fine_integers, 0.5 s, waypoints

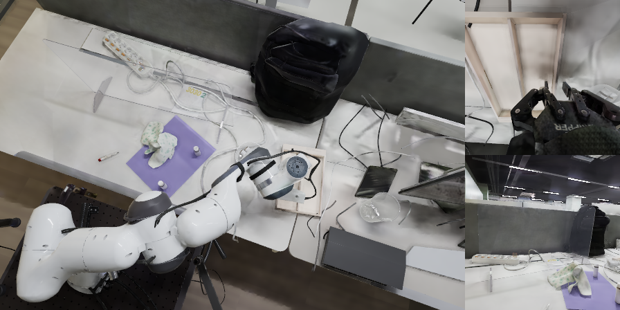R 505 -589 31, 12 4 -99, -15 99 2, 42. Camera 172 -488 1243, 29 10 -95, 32 -95 0
50522,-58874,3142,-2306,30078,405,4241

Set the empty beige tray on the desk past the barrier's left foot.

50830,-58683,1637,-2513,29904,270,4197
